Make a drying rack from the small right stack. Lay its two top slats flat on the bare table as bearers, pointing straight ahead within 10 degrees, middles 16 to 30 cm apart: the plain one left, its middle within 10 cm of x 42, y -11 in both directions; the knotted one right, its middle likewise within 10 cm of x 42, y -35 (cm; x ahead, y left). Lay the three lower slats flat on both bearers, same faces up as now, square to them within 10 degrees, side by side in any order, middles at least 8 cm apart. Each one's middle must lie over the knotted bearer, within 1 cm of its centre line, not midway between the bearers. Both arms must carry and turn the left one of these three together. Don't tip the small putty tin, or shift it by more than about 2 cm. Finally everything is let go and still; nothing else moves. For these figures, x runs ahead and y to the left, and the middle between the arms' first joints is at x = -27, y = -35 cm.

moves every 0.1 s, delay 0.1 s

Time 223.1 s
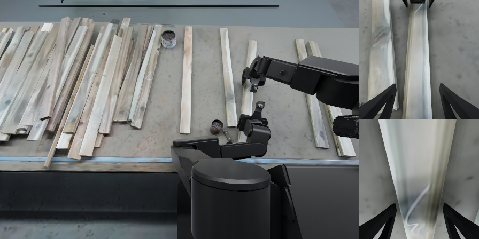C563 R593685399503599511403500525057e625598339 L579675341517570569597500476063e502651301

R500501499500500500460
R500501499500500500460
R500501499500500500460
hold
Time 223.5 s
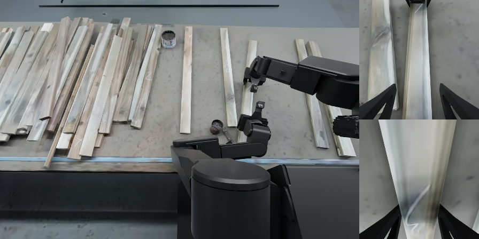C563 R593685399503599511403500525049e625598339 L579675341517570569597500476063e502651301

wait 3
R501495499 L499495500500500500508
R501489499 L499489500500500500508
R500484500 L500484501501501500515
R502481502 L502479502502501499511
R507482507 L503482503503502498506e500498503
